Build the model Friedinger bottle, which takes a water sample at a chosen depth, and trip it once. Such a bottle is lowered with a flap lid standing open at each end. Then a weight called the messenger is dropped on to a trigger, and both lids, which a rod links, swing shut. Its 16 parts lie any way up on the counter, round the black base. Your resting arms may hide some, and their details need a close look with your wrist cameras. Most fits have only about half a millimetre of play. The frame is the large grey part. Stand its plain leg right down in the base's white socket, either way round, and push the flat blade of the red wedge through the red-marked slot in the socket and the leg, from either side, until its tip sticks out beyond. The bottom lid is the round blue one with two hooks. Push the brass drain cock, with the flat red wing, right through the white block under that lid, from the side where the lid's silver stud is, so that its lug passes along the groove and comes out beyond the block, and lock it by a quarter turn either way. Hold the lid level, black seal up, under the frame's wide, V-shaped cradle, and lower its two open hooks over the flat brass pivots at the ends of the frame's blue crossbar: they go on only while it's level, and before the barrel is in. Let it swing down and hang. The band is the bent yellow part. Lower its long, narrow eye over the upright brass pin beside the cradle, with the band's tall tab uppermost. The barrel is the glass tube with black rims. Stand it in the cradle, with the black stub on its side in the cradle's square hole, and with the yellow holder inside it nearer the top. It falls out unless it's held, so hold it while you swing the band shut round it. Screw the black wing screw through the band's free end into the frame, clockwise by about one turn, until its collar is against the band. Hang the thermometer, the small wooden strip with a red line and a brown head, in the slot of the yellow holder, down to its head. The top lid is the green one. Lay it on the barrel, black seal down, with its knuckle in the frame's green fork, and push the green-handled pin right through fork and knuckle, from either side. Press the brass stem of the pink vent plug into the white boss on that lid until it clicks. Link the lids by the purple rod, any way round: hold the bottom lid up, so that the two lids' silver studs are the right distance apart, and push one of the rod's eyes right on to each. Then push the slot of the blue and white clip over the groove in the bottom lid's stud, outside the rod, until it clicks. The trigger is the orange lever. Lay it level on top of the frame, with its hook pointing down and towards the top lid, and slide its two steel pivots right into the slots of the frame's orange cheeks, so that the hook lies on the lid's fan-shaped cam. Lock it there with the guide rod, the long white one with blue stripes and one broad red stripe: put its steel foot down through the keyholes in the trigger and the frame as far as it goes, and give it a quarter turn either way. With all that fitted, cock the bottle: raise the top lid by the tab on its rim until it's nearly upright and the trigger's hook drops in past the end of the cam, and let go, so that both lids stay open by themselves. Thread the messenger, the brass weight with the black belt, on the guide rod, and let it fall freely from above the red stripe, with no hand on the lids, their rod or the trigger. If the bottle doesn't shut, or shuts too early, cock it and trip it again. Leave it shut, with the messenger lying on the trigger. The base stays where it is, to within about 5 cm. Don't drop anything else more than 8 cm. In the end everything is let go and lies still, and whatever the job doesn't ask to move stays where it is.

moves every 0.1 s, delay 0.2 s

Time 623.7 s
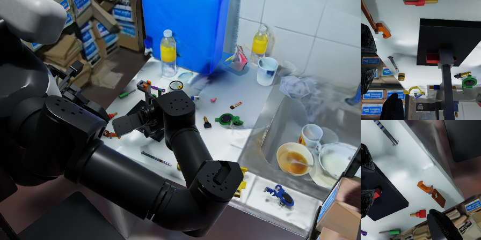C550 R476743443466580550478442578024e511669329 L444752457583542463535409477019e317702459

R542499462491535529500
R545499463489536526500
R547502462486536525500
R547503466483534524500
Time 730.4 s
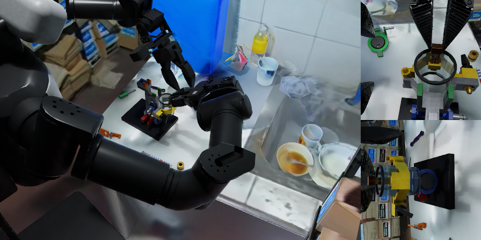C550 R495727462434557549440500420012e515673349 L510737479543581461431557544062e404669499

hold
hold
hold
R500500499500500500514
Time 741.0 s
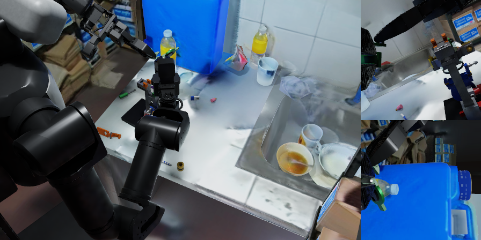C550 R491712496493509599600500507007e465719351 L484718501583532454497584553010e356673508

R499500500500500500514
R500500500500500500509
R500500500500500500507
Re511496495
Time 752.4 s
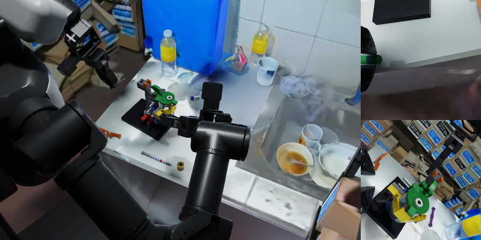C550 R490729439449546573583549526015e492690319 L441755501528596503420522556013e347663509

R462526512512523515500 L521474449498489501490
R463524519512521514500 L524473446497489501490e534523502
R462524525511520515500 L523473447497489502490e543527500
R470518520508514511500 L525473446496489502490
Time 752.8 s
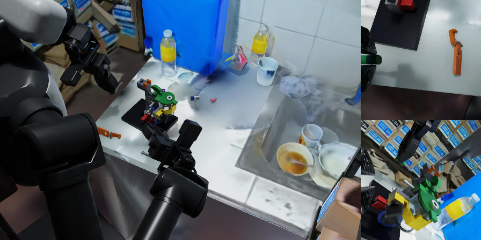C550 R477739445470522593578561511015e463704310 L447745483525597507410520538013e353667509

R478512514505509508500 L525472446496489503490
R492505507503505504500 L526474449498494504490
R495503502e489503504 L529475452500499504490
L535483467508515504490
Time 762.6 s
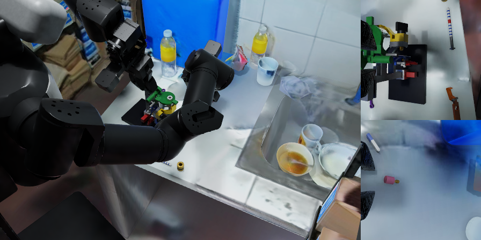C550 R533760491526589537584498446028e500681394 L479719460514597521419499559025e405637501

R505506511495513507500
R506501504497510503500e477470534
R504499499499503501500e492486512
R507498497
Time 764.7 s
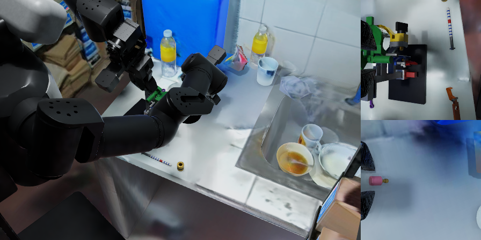C550 R535769498531589535573502431028e495680401 L479719460514597521419499559025e405637501

R501500501500500499471
R500499502500499500480
R500500501500499500488
R500499500500500499488
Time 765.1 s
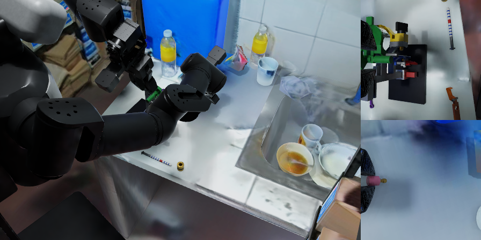C550 R536770498531588535573502431013e494679403 L479719460514597521419499559025e405637501

R499499501500500499488
R499501500
hold
hold
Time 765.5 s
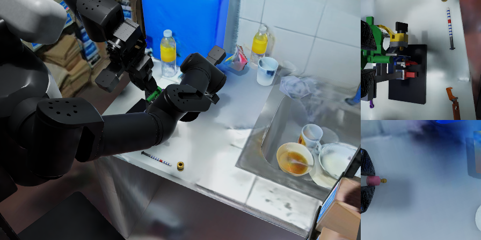C550 R536769498532588535573501431013e494679403 L479719460514597521419499559025e405637501

R499491501 L508491508500497493500
R499481501 L517482517500495486500
R500468501501501501490 L527480530499493477500
R501460501 L535482537499491471500
R492453494501509510490 L532502541499489471500
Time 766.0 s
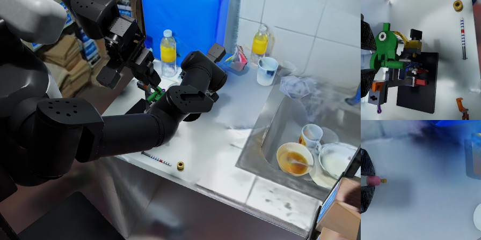C550 R535765498531589534573501431013e496679401 L485714464528594522417512555025e401638503

R482449486500518519490 L530519539498490472500e480543510
R479448483501523523490 L517527528498493482500e487541506
R477451481501524524490 L508526518498494490500
R473456477501526527490 L505513509499497495500
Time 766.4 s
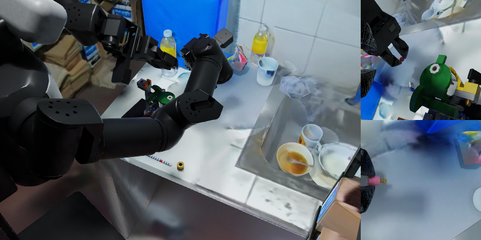C550 R529743492518594528553514416013e501679395 L501714481563573526425549543025e392648508

R471458476501528529490 L499508503
R469465473501529531490e532487452
R472469466498529529490e528488451
R467476467498529530490
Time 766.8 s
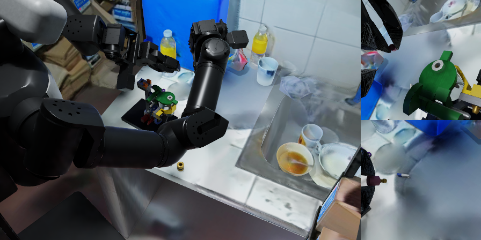C550 R517726483487595529504529404013e504683383 L502717482566570527426553541025e391653508

R467482470499529530490
R466493471499529531490
R468500471500529531490
R476505477500521523490
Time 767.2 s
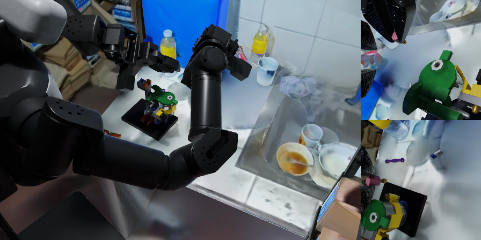C550 R503718470461583539450516415013e508686366 L502717482566570527426553541025e391653508

R484505484500514515490
R491502492500509509490e483521493
R494501495500505505490e485517498
R495499499501502503490
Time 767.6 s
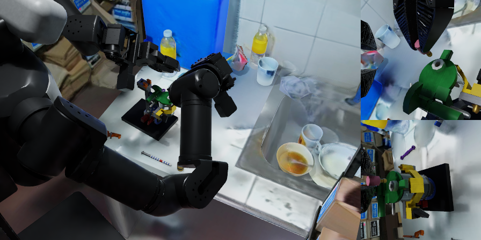C550 R496719464452573549430501429013e503695357 L502717483566570527426553541025e391653508

hold
hold
hold
hold
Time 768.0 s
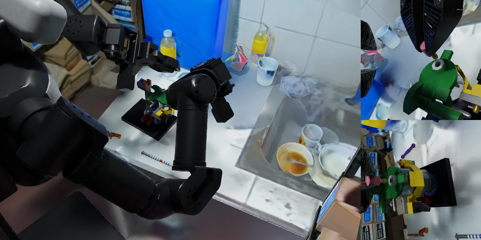C550 R495720463451571551427499431013e500698357 L502717483566570527426553541025e391653508

R498502502499499500490
R497504504498498501490
R498504504
R500504502
R500504500
R500504500
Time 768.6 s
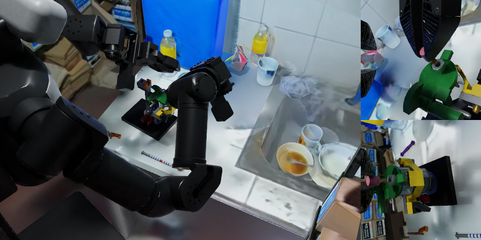C550 R494721464449571549429497430013e500698358 L502717483566570527426553541025e391653508

R500505500
R501506501
R500505500
R500504500
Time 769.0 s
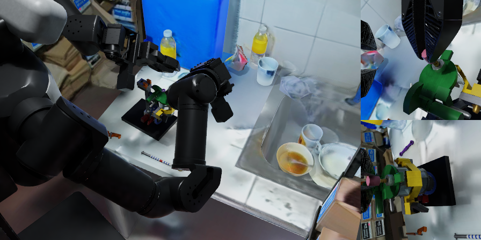C550 R494722464449571549429497430013e499699358 L502717483566570527426553541025e391653508

R500502500
hold
hold
hold
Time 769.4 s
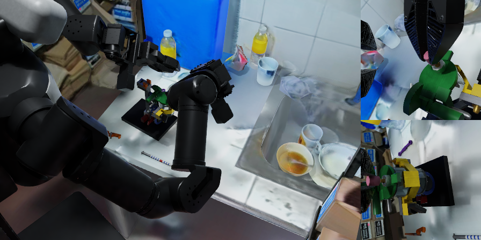C550 R495723464449571549429497430013e499699358 L502717483566570527426553541025e391653508

R500502501
R500503501
R499504500
R499506500
R499506500
R499506500
R499504500
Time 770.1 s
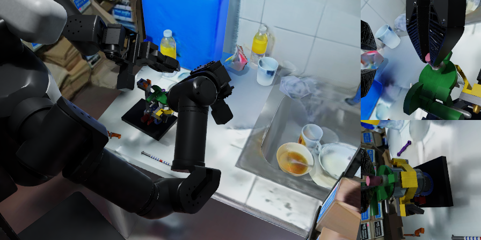C550 R495725464450571549429497430013e499699357 L502717483566570527426553541025e391653508

R499503500500499499490
R499503500
R498503499e496504502
R498503499e496504502
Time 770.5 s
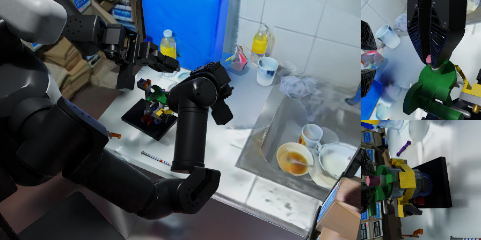C550 R495725464450571549429499429013e498700357 L502717483566570527426553541025e391653508

R498503500
R498503500
R498503499
R498503499
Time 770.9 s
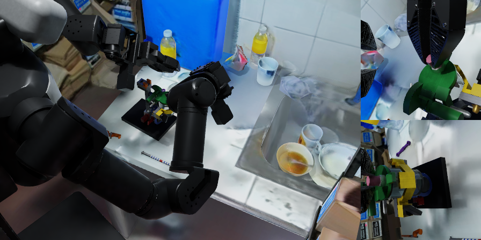C550 R495725464450572549429499429013e498700358 L502717483566570527426553541025e391653508

R498503499
R498503499
R498503499
R498503500
R498503500
R498503499
R499502500499500501514
R499500500499500501513
R499500500500500501511
R500498501
R504494497 L494508507503509502500
R507490494 L488516514506517505500
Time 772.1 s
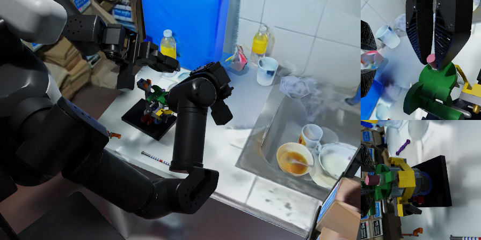C550 R494725464449571548429498429024e498700358 L502717483566570527426553541025e390653509

R513484489 L479526530509523508500
R515480487 L477530533511530509500
R513483490 L473532540512531509500
R509488494 L474531539512531509500
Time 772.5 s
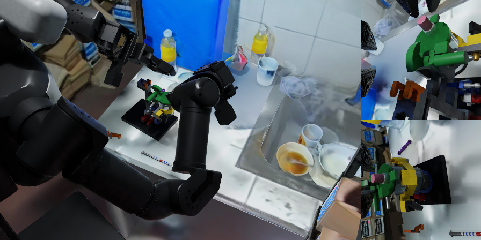C550 R498720460449571548429497429025e500699356 L495727488566574510443540572025e380648512

R505494497 L474533539513531510500
R503497499 L475533538513531510500e508495499
L475532535512531510500e514499498
L476532532511531509500
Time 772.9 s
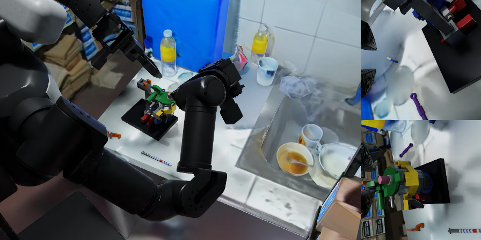C550 R500718458449571549429498429025e501697354 L486739500559581495477522595025e376642512

L475534530511532510500
L474534531512532510500
L481526524509524507500
L486519515505516506500
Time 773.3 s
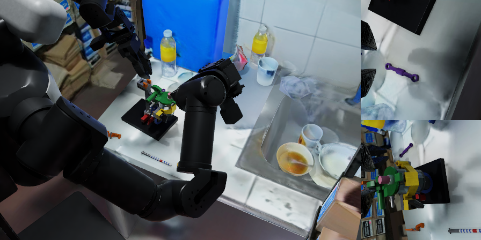C550 R500718458449571549429498429025e501696354 L476752513543589485523505597025e383642511

L493510506502508503500
L498504502
L499502499
hold
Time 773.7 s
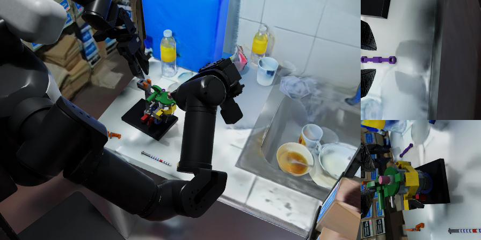C550 R500717458449571549429498429025e502696354 L472758519534593484541501591025e388644510

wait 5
L507513497
L513526495500500498500
L512527493
L508522496
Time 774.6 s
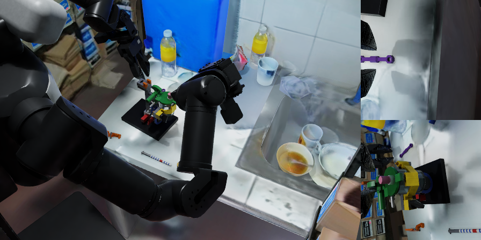C550 R500717458449571549429498429025e502696354 L474764518535592484542500591025e390647509

L507512498
L505506499
L503502500500499500475
L503500500500500500475
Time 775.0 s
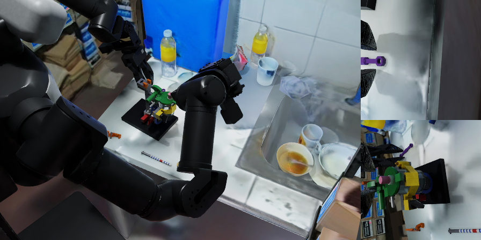C550 R500717458449571549429498429025e502696354 L476770517535592483542500591025e393652508

L501500499500500500484
L500500499500500500495
L500500499500500500495
L500500499500500500495
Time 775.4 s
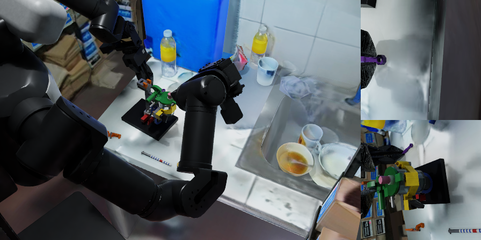C550 R500717458449571549429498429025e502696354 L476770517535592484542500591006e394652507

R498498508505496491495 L500491499
R496495515510493482495 L500481499
R491494523514487474500 L502467501500500499495
R488494528517483468500 L502460502499500498495
R486492532517479466500 L507451492493506489495
R486491532515476466500 L511445483487511480495
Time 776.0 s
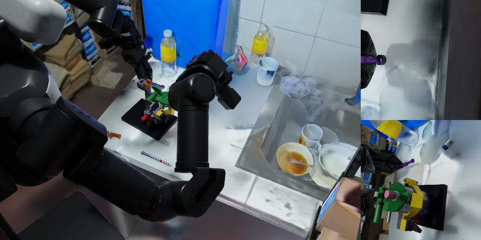C550 R499715466465575556444531423021e502696354 L476762516535592483542501591006e391647509

R487490533514473468500 L509444481485512477495
R488491532514470470500 L510444480484512476495
R492493528516469476500 L511445479483513476495
R494494524517469482500 L510448481484513477495
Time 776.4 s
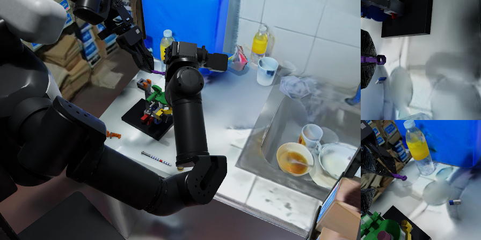C550 R493709481480574565507567426021e506691358 L481737506555571455560504580006e377645512

R500498516511479489500 L508461488489508482495
R501498511506487493500 L506474493493505488495e496517500
R498499507504492496500 L502487497496503494495
R499500505503495498500 L503494502
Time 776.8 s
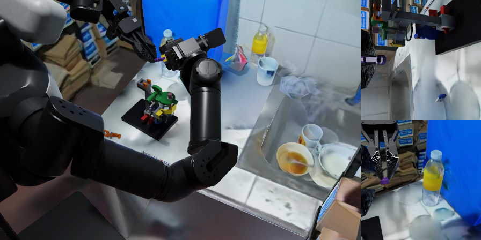C550 R491707488471567569541573446021e509686363 L483722500561548437571501570006e373651513

R498501502501497499500 L501498502
L501498502
R498501501 L501498501
R498502501 L501498501
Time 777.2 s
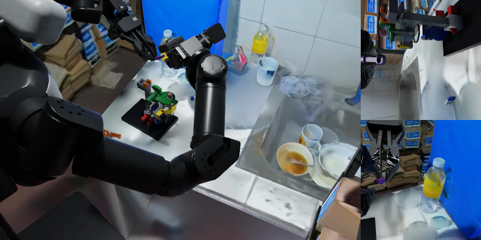C550 R491707490469565569547574452021e510684365 L484720499562544435572500569006e373654513

R499502500 L501498501
L501498501
L501498501
L501498500
L501498500
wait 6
R495507508501500501500
R492514516502501502500
R490518515
R492516513
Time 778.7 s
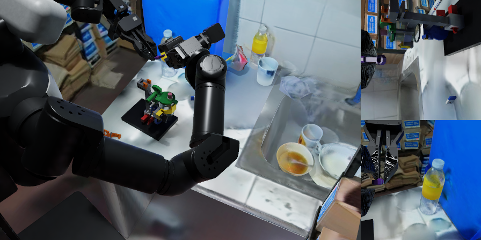C550 R489709493469564571546575453021e509685367 L484719499562544435572500569006e373654513

R495509509
R497505505
R500502503500500500479
R500501501500500500479
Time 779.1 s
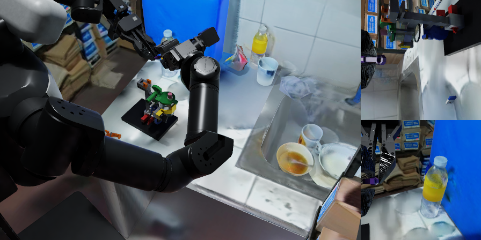C550 R487714497468564570546575453021e507687370 L484719499562544435572500569006e373654513

R501499500500500500487
R501499500500500500490
R501499500500500500490
R501499500500500500490
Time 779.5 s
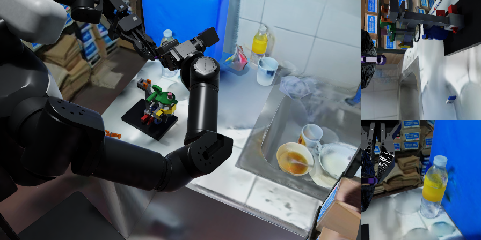C550 R487714497468564570546575453011e507687371 L484719499562544435572500569006e373654513

R501499500500500500514
R500500500500500500506
R501498499
R502496497
R502496498500500500483
R503497499500500500483
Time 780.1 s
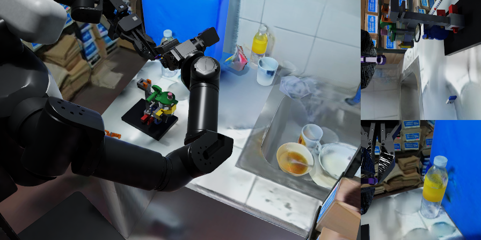C550 R487714497468564570545575453017e507687371 L484719499562544435572500569006e373654513

R502499500500500500490
R501498500501501500494
R501499500501501500494
R501499500500500500494
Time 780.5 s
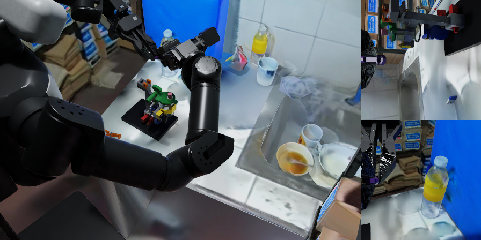C550 R487713496468564570545575453006e507687370 L484719499562544435572500569006e373654513

R502498500
R502498500
hold
hold
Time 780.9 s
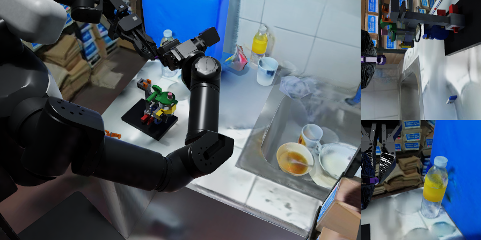C550 R487713496467563570545576453006e507687370 L484719499562543435572500569006e373654513

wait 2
L499501501500500501514
L499501501500500501510
L499500501500500500507
hold
L496496504
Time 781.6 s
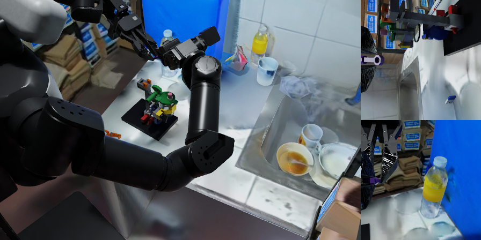C550 R488713496468564570546575453006e507687370 L484719500562544435572500569015e372653513

L491494508
L486490515
L483487519
L487487517
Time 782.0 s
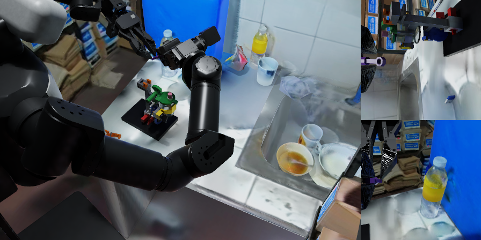C550 R488713496468564570545575453006e507687370 L480718502562544435573501569015e370653513

L491490512
R489500492503497496494 L496494505
R479500483505494492494 L499496503
R467500472507491489494 L495498494490496504500
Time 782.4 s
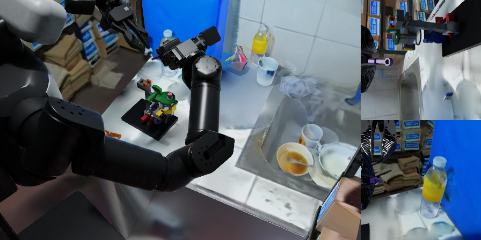C550 R487712496469563571548575455006e507687368 L476714507562544435572500569015e367652513

R461499467509489486494 L491499488481492508500
R457500464510488485494 L485502480472490512500
R457502464510487484494 L481503476465488514500
R458507464512484481494 L479507474463487515511
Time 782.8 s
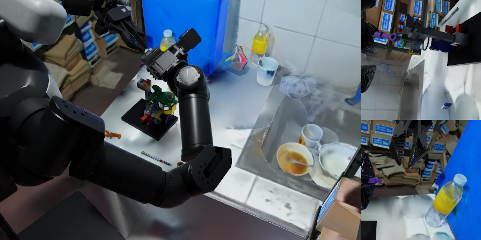C550 R475712486471561574565569469006e507690358 L474714505564537433565520573015e364652513

R458510464514482478494e489511467 L479509474464486515511
R462517466515481474494e486511466 L480512475464486516508
R464521469517479473494 L479514475463487516500
R474527477516480475494 L480517475463487515500e476520493
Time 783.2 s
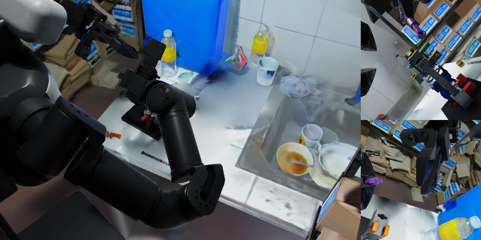C550 R459715472472555579588547499006e504692345 L466716495572516433541569560024e355655512

R483523484509486484494 L487512485479492509500e484515494
R488524487508487484494 L488510485479492509500
R491518492508489486494 L495502492484493505500
R495531495508487485494 L486515483479493509500
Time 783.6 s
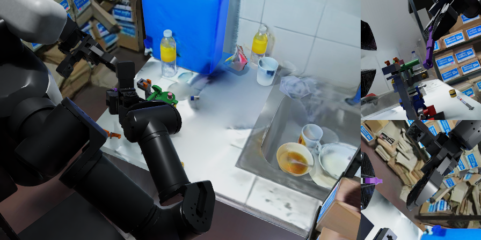C550 R452723466469548582595512528006e501693334 L459721488581503441517594529025e348661510

R500523501508490488494 L493509491484494507500
R505539498507488484494 L486517482478493510500
R505531503510487484494 L485519482469487513500
R507534500505491487494e495507501 L477531473463487517500
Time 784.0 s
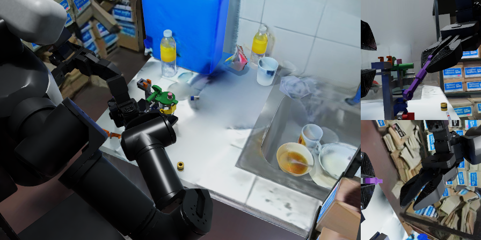C550 R452731467465541584586480546006e500692330 L456724484588496452504600499025e344664508

R503515501503496494494e495506501 L478533474463487516500
R499506500 L479534473463487516500e489520489
L483527477472490512500e490517491
L489517485482493508500
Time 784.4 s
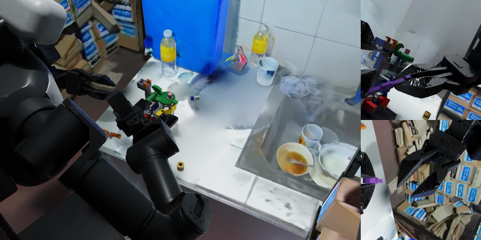C550 R454740467463542583580469552006e499693330 L449735476595497470488587453025e340668506

L496506495491497503500
L498502496
hold
hold
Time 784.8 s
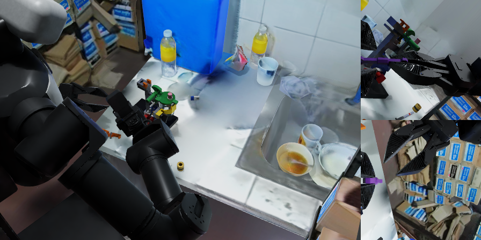C550 R454740467463542583580469552006e499693330 L445741470598501478484573433025e338673504

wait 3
L510501498502500502500
L519501496503502503500
L523495493
L522496496
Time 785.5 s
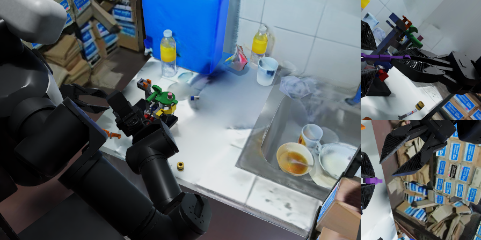C550 R454740467463542583580469551006e499693330 L446743470597504478482573435025e339673504

L515498496
L509498498
L505499500500500500475
L503499500500500500475
